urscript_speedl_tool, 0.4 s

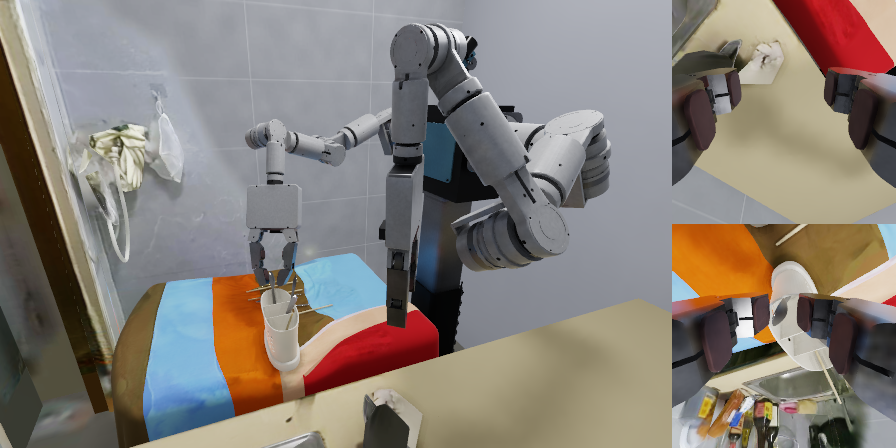R -182 484 834, -1 91 -40, 98 -7 -17, 38. L 132 372 565, 5 100 6, 37 -7 93, 102. Camera 631, 0 34 94, 100 0 0

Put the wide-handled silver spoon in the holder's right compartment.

speedl(in_tool([0.000, 0.000, -0.010, 0.00, 0.00, 0.00]), a=5) # right
rq_move(153) # right
speedl(in_tool([0.000, 0.000, 0.000, 0.00, 0.00, 0.00]), a=5) # left
rq_move(2) # left
